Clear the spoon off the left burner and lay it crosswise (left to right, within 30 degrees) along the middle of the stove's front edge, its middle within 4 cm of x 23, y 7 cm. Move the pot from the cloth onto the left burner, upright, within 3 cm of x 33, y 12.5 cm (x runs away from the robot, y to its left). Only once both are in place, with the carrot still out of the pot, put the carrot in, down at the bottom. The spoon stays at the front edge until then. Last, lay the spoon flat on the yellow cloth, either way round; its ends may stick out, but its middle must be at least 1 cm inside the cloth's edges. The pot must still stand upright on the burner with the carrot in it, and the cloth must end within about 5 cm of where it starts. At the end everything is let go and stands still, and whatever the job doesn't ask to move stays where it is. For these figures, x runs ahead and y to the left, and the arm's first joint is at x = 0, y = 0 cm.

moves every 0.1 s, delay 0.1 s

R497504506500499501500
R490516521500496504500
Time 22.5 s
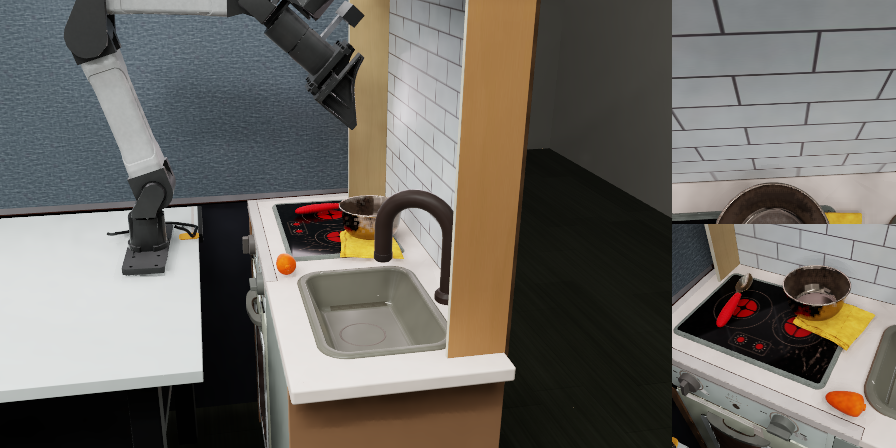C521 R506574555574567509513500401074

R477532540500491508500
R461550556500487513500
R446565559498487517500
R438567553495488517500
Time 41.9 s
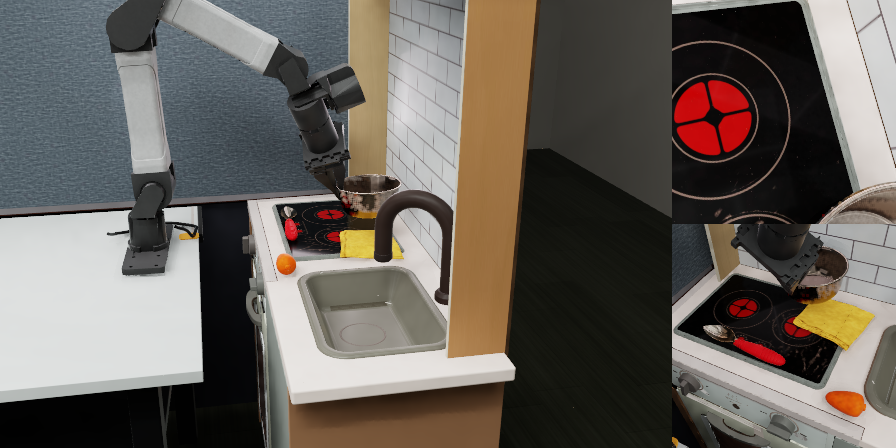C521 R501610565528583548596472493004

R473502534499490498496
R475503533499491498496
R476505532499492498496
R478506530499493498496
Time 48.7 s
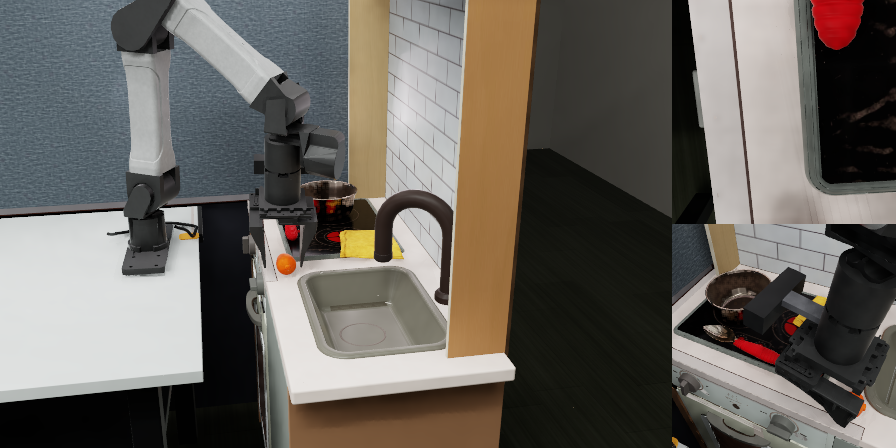C521 R478625522495599515599503511049

R501505502500500498460
R500505502500500499473
R500505502500501499474
R499505502500501499474
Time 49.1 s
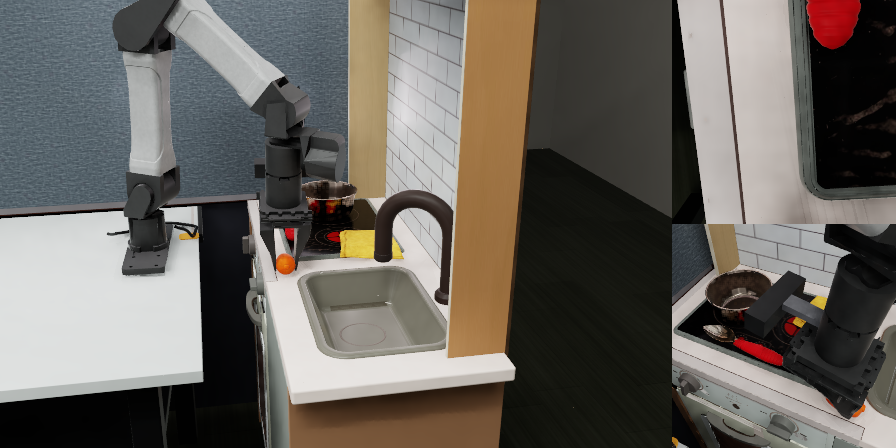C521 R479626522496599515599502511027

R500492504
R501479505
R501465507
R503451507
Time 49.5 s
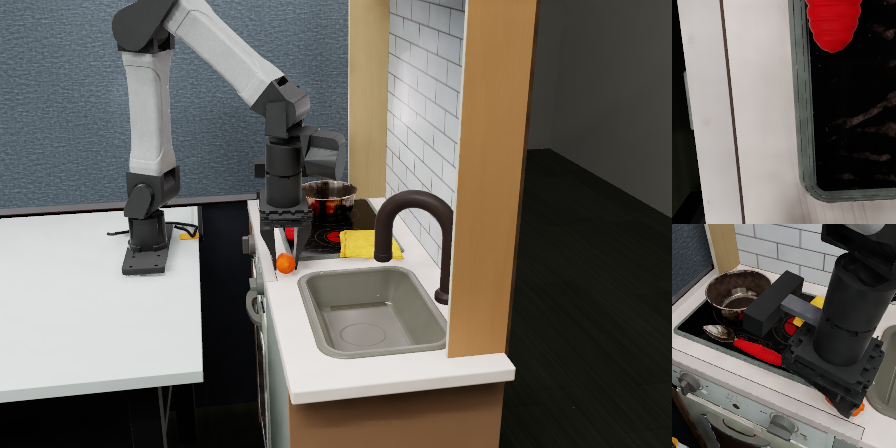C521 R479626522496599514599502512027

R502459505
R498474504
R491489504502501503490
R491494504502501503490
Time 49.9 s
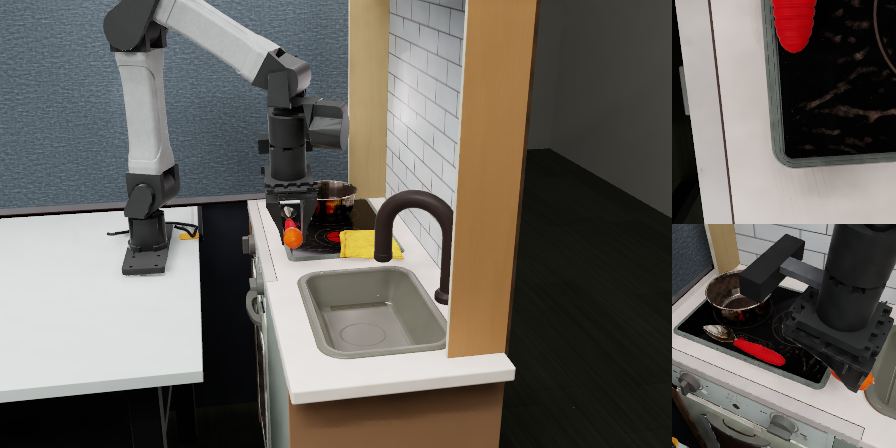C521 R481615523499599513599499512027

R495494503
R498494502
R499494502
R501494502
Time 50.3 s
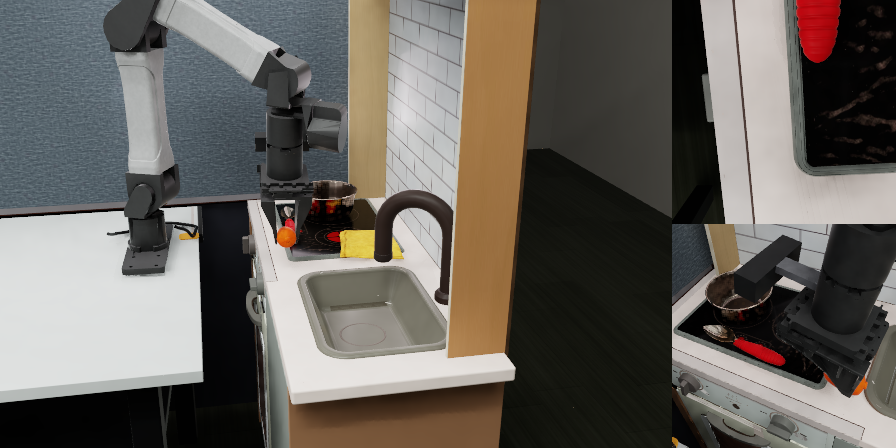C521 R479615524496599514599503512027

R502495501
R502497500
R502499500
hold
